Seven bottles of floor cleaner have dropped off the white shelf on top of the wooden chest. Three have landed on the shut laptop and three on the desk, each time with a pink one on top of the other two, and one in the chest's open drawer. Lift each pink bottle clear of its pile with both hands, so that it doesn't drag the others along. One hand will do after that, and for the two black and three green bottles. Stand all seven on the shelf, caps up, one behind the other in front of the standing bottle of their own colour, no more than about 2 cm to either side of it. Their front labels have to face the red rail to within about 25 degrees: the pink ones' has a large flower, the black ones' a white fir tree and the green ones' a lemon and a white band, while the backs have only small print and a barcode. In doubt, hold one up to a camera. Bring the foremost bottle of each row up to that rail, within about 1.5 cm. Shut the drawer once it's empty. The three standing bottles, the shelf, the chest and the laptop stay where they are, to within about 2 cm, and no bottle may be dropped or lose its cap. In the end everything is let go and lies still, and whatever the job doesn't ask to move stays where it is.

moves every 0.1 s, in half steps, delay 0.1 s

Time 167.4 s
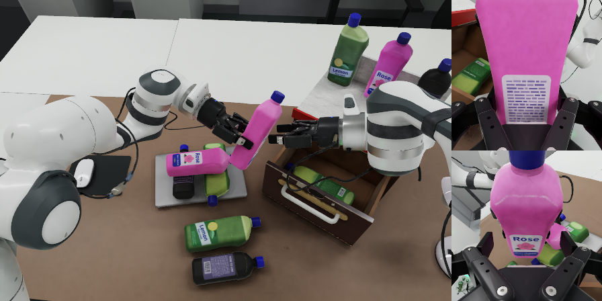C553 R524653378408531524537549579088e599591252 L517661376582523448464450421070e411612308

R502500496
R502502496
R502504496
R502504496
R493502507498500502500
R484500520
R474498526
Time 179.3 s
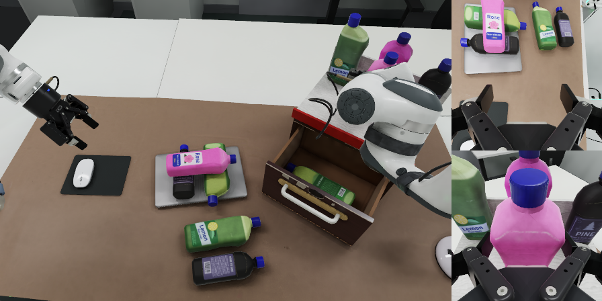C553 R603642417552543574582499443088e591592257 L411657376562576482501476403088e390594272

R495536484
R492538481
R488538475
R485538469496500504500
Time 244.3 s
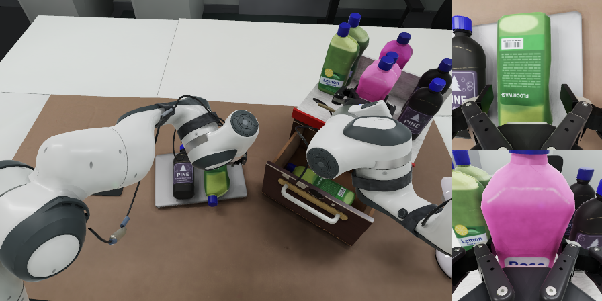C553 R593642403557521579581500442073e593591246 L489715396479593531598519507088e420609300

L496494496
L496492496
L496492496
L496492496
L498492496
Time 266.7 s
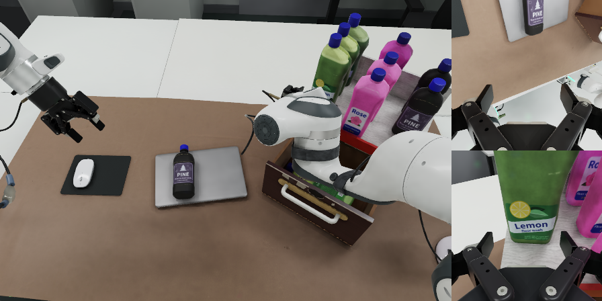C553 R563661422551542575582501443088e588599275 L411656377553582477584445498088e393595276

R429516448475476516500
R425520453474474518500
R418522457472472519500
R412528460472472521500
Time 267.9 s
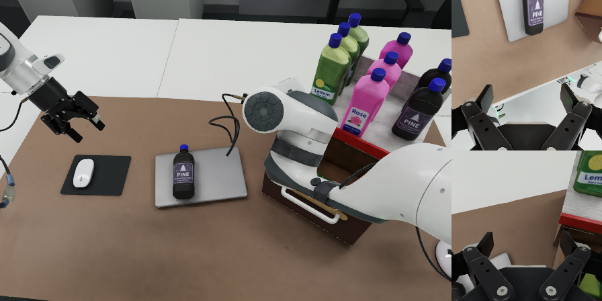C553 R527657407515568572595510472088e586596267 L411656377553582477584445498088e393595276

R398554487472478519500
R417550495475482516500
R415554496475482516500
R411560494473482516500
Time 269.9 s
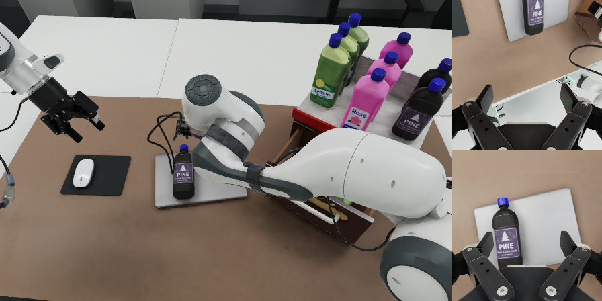C553 R477682395491592539599512495088e573613291 L411656377553582477584445498088e393595276

R420594485470486499500
R433580488474488500500
R431590488476488500500
R435598490476486496500
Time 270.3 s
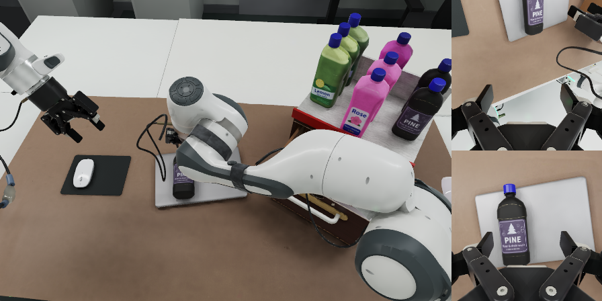C553 R470689393493595531600508498088e566621296 L411656377553582477584445498088e393595276

R437604490475486492500
R447588493479488494500
R453588496484490495500
R466584499486490495500
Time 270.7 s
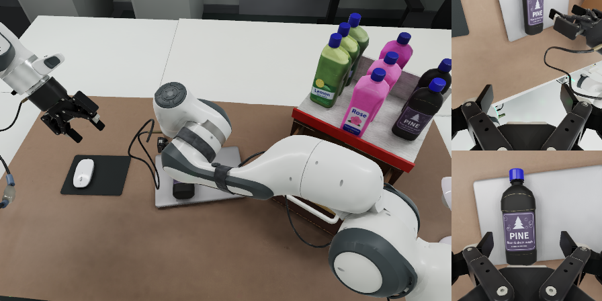C553 R464698391496597524600503502088e560629300 L411656377553582477584445498088e393595276

R476580500488490495500
R480574502488490495500
R482566502489492495500
R484560501492494497500
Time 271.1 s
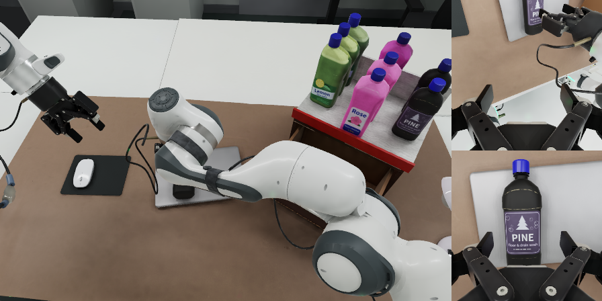C553 R462705391499598521600500505088e555635301 L411656377553582477584445498088e393595276

R484558499494494499500
R488558499494494501500
R490558499494494501500
R490558501494494501500
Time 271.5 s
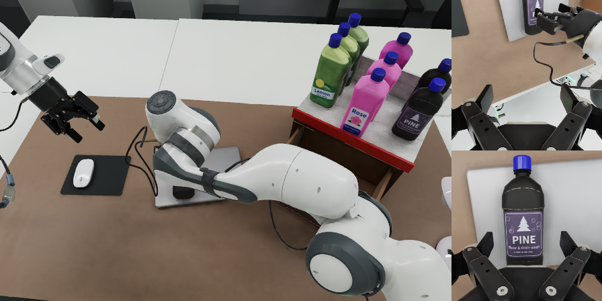C553 R462708391500598520600499505088e554638301 L411656377553582477584445498088e393595276

R490556501496494502500
R488552501496494502500
R488546501496494502500
R488544501496494502500
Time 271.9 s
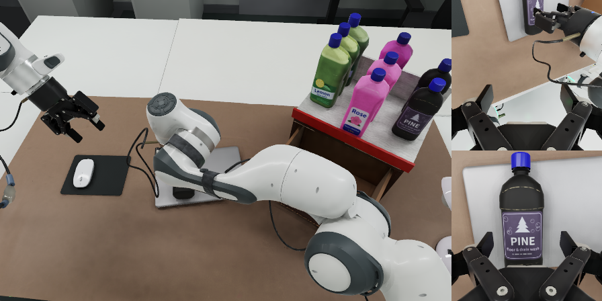C553 R462709391501598519600498505088e554639302 L411656377553582477584445498088e393595276

R486542501496494502500
R486542501496494502500
R486538501
R488526501
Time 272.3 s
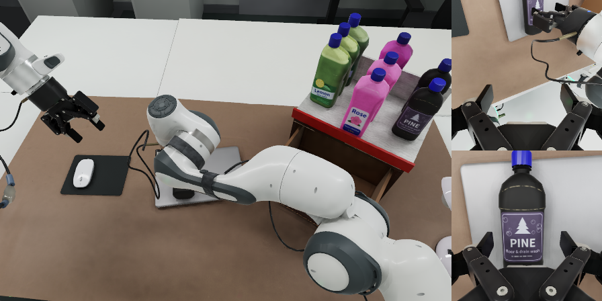C553 R462713391500598519600498507088e553640302 L411656377553582477584445498088e393595276

R490510501
R494498499
R498492498
R500492496
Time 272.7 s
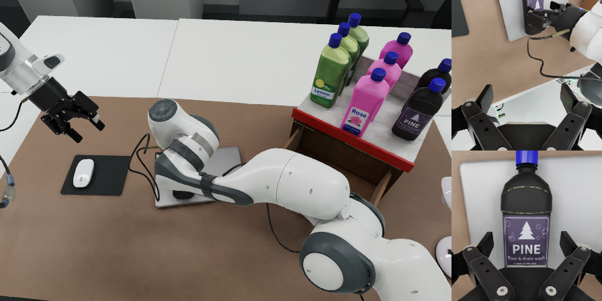C553 R460715392499598519600499508088e552643303 L411656377553582477584445498088e393595276

R501496494
R503500494
R503500494
R505500493
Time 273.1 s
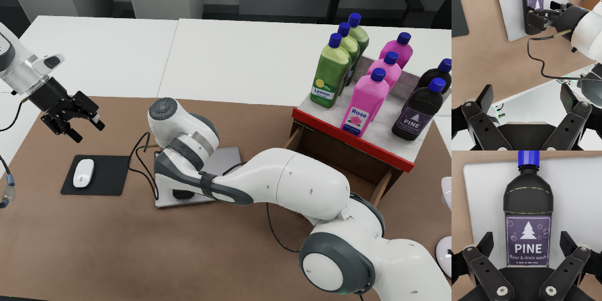C553 R460715392498598518600500508088e552643303 L411656377553582477584445498088e393595276

R506500495
R506500495
R506498495
R506514495
R506528495
R504540496
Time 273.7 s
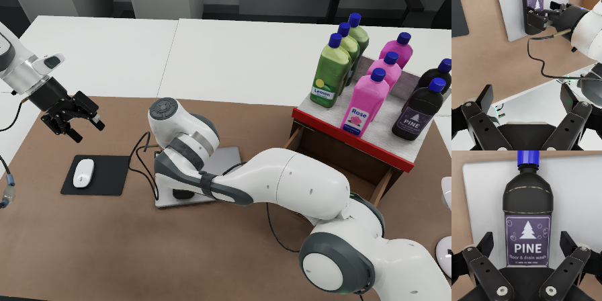C553 R460716392499598518600500507088e552643303 L411656377553582477584445498088e393595276

R502548498
R496552500
R492554503
R490550503
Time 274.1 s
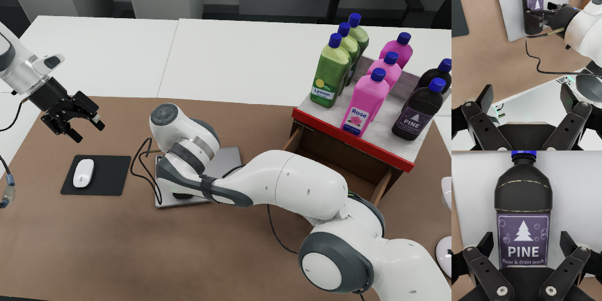C553 R462722391501599517600498508088e552644303 L411656377553582477584445498088e393595276

R490544503502502504500
R490530503504504504500
R490520505504504504500
R490510505504504504465
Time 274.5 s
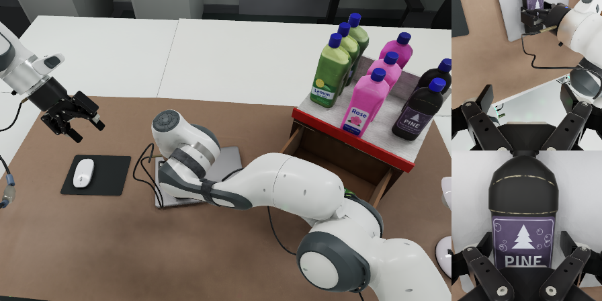C553 R462726391501599516600498509088e552645304 L411656377553582477584445498088e393595276

R492506505504504504465
R492504505504504504465
R494502505504504504478
R496494504504504504479
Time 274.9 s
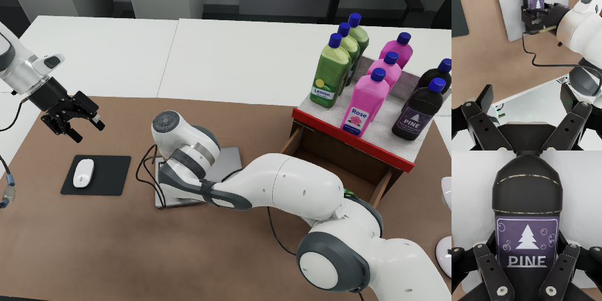C553 R461726391500599516600498509073e552645304 L411656377553582477584445498088e393595276

R496486504504504504479
R496472504504504504490
R496458502502504504490
R501434494502504504490
R507414487502504504490
R523394488510510495490
R537384491515514489490
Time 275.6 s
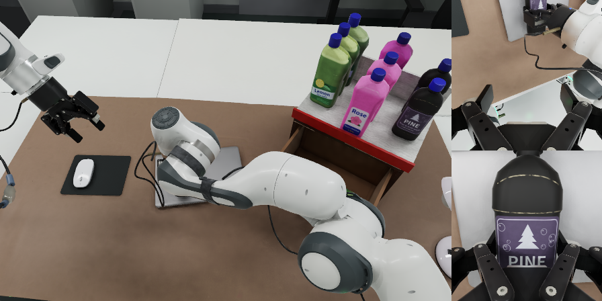C553 R461720391500598517600499508073e553641302 L411656377553582477584445498088e393595276

R566376492524522480490
R588372496534526475490
R610374498539528470490
R624378497543528470490
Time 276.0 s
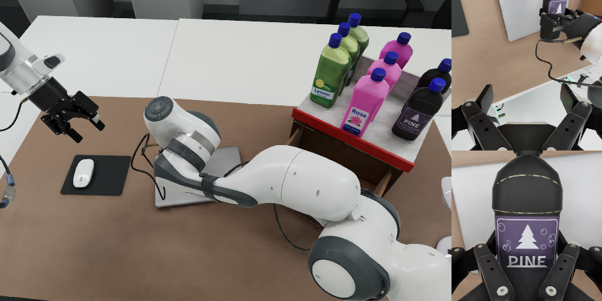C553 R470704390511596526599490497073e556630297 L411656377553582477584445498088e393595276

R634384494546528472490
R640388493548526474490
R644394489548524476490
R645396487550524475490
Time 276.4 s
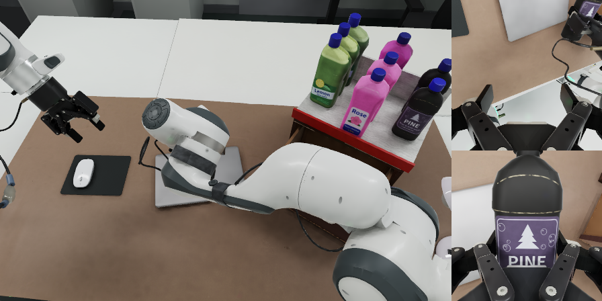C553 R488690390527588540596479480073e562617288 L411656377553582477584445498088e393595276

R633406484546520480490
R619414481543516482490
R605422482541512484490
R573438487533506489490
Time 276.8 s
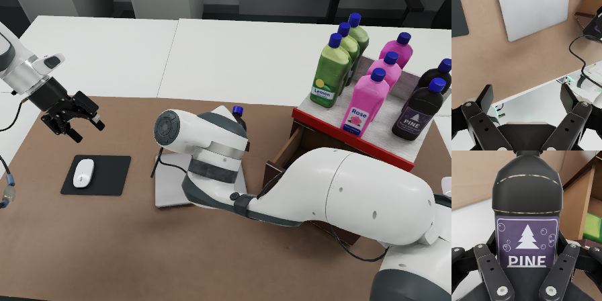C553 R506680388540577550591475466073e568606279 L411656377553582477584445498088e393595276

R569438488533506489490
R571436490535504489490
R579430491539506488490
R564438492533504491490
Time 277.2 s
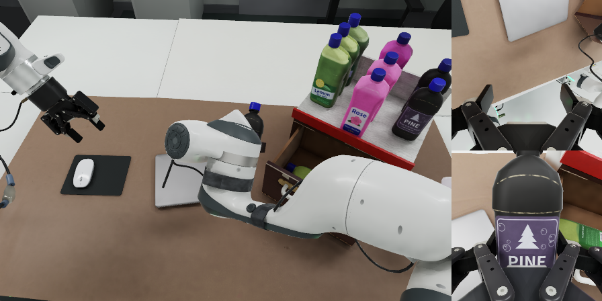C553 R517675387546570555587474459073e573601273 L411656377553582477584445498088e393595276

R565436490533502491490
R571432490535502491490
R581428489539502488490
R563438490533500491490
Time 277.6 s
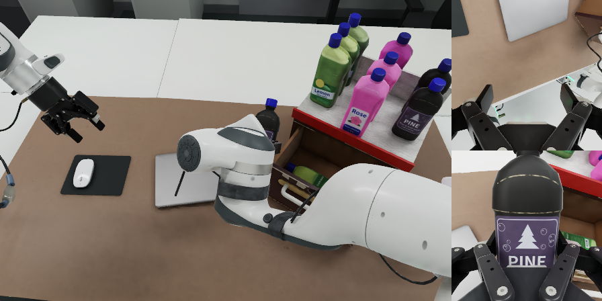C553 R527670385552561560584476452073e577598267 L411656377553582477584445498088e393595276

R567438488535500491490
R569434488537500491490
R579430489541500488490
R563438490533498491490
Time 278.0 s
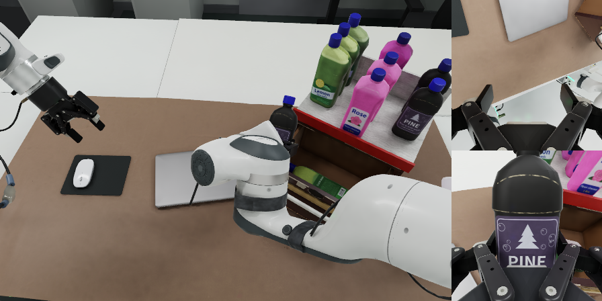C553 R538666384556552564582479446073e582595261 L411656377553582477584445498088e393595276

R567438488535498489490
R571434488537498489490
R581430489541498488490
R563438488533496489490
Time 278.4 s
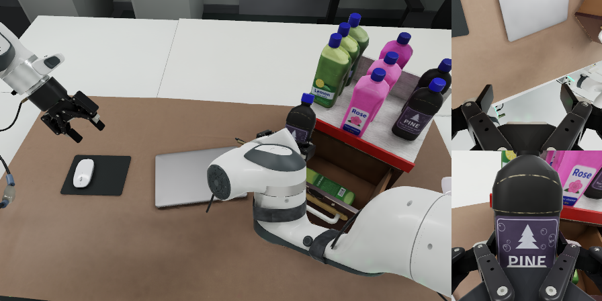C553 R549662382560542568579482441073e586593255 L411656377553582477584445498088e393595276

R565436486535494489490
R567434486537494489490
R577432485541494486490
R559440487535494489490
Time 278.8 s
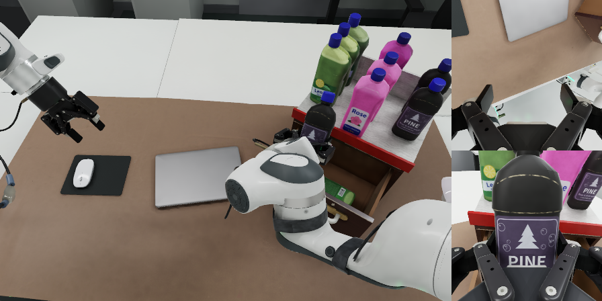C553 R561658381563531571577486438073e590592249 L411656377553582477584445498088e393595276

R563440486535492489490
R565436486537490487490
R575432485541490484490
R557440485533490487490
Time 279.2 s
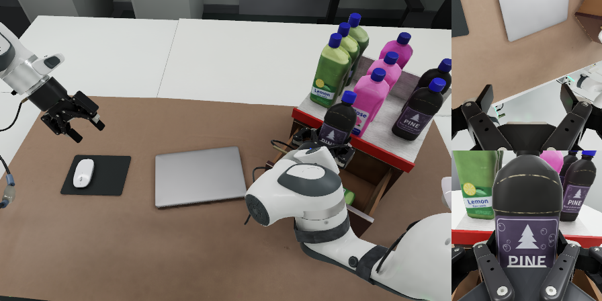C553 R572654380565519574576490436073e593591244 L411656377553582477584445498088e393595276

R559442483533490487490
R559440485537488487490
R569436486541486484490
R553444485533488487490
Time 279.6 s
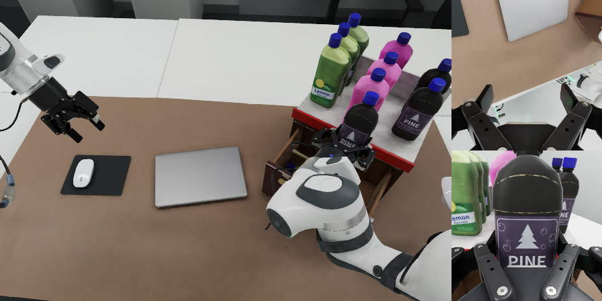C553 R584652378565506576576494435073e596591238 L411656377553582477584445498088e393595276

R557446485533486485490
R557442485535484483490
R567440486538482480490
R551448485533486485490
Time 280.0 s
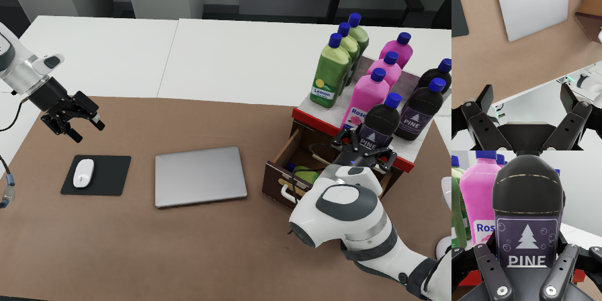C553 R596649377564494577577497436073e598591235 L411656377553582477584445498088e393595276

R553452489527486488490
R552452495523486490490
R558452499521486490490
R542456498517486490490
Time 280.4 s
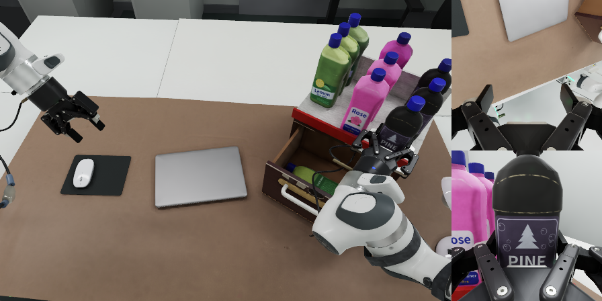C553 R608648377563485577577500437073e599591232 L411656377553582477584445498088e393595276

R529464509511486493490
R516468519510486495490
R508470525508486495490
R507472530508486495490
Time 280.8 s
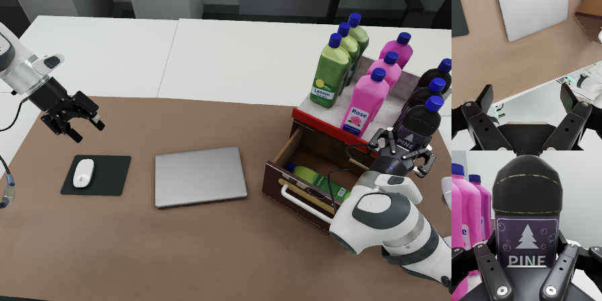C553 R616648377563482576577500436073e600591232 L411656377553582477584445498088e393595276

R499474528508486495490
R491476533508486497490
R487478535508486497490
R484478540506486495490
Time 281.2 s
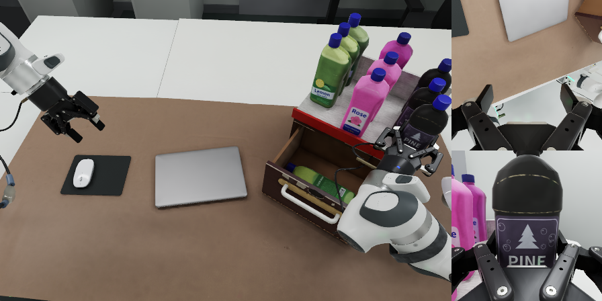C553 R620649378562482576577501437073e600591233 L411656377553582477584445498088e393595276

R484478542506486495490
R486478543506486495490
R486476543506486497490
R484476540506488497490
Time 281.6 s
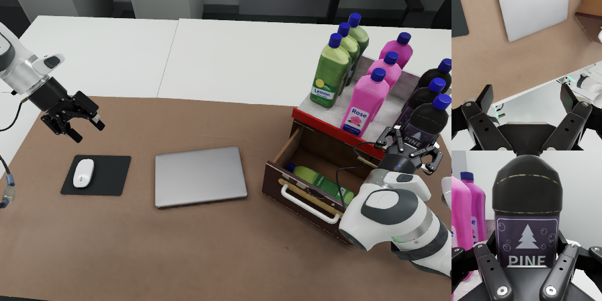C553 R621650380562482576578500437073e600591235 L411656377553582477584445498088e393595276

R479474536506488497490
R477472532506486497490
R474472528508486497490
R476470526508486495490
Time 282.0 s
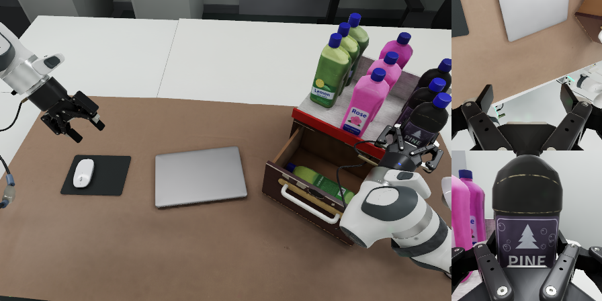C553 R621649382561482577578501438073e600591236 L411656377553582477584445498088e393595276

R480474522506490495490
R483484516504494498490
R487492509
R492498503
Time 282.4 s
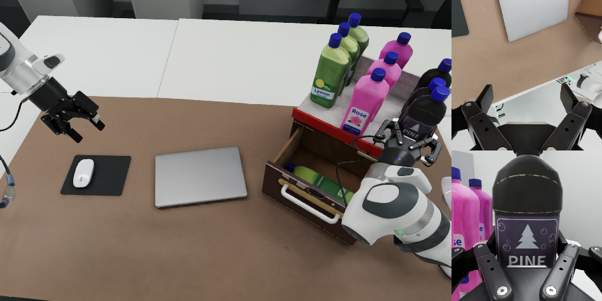C553 R619646384558479579581501441073e599591236 L411656377553582477584445498088e393595276

hold
hold
hold
hold
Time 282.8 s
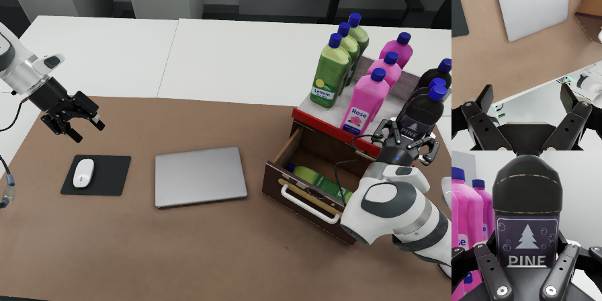C553 R619646385558479579581501441073e599591237 L411656377553582477584445498088e393595276

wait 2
R500512498498500500490
R500522498
R500532498496500498490
R500540500
R500544498
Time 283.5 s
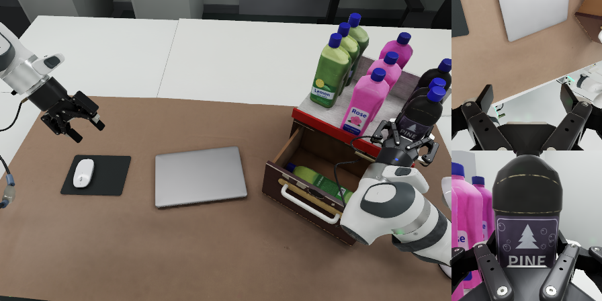C553 R619649385557480579581500441073e599591239 L411656377553582477584445498088e393595276

R500546496
R501542494
R501538492
R501528490
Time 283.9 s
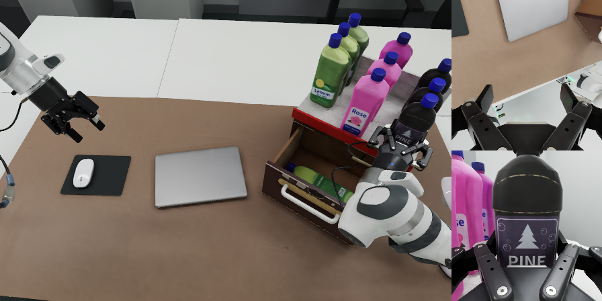C553 R619656386557482580581500442073e598591242 L411656377553582477584445498088e393595276

R501518488
R500512482
R498508478
R498506476
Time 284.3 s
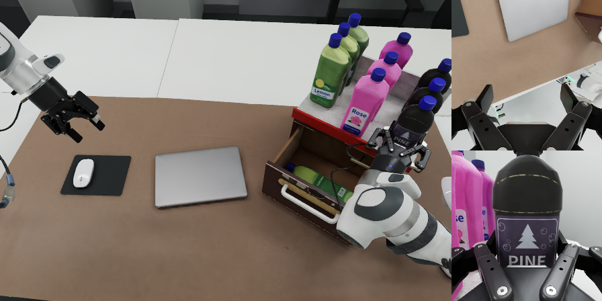C553 R618656386557480580581500442073e597591244 L411656377553582477584445498088e393595276

R498506474
R496506474500500500515
R495506472500500500515
R495506470500500500515
R495506470498500500509e516500478
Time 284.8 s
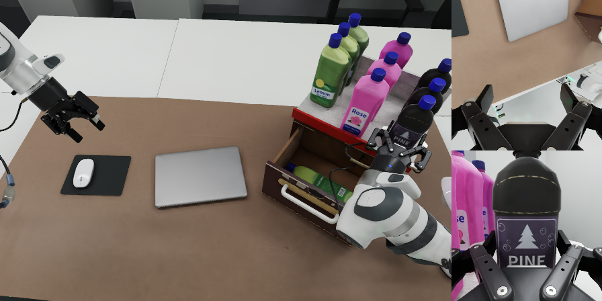C553 R618655386557480580581500442088e598591244 L411656377553582477584445498088e393595276

R497510468e516500478
R497514466
R493518463
R492518459
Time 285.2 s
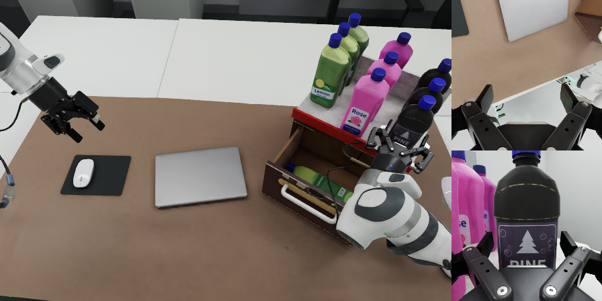C553 R617654385557480580582501442088e598591242 L411656377553582477584445498088e393595276

R490518453
R487518449
R483518441496504498500
R480518434496504498500
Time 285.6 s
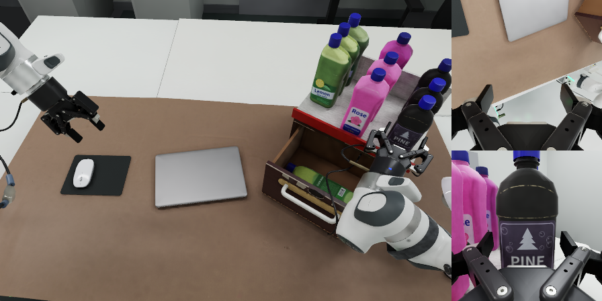C553 R616654383556479580582501443088e599591240 L411656377553582477584445498088e393595276

R473520426494506499500
R471520422494506499500
R473522428493512507500
R480522436493516515500
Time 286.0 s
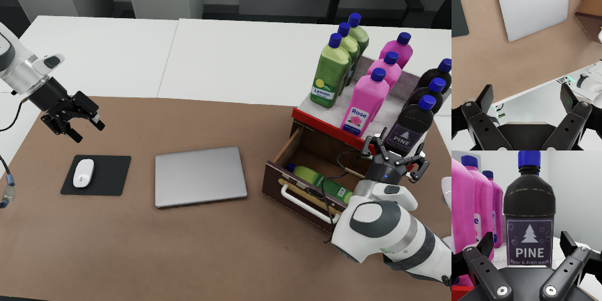C553 R611654377556479580582502443088e599591236 L411656377553582477584445498088e393595276

R483526445492520527500
R482530453491524535500
R479532464490526541500
R475534472488526545500
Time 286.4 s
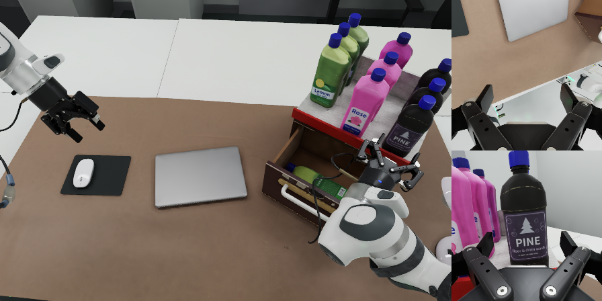C553 R608656372565489575576515436088e600591233 L411656377553582477584445498088e393595276

R472538482486526547500
R469544489484526550500
R465550495484526550500
R462554499484524550500
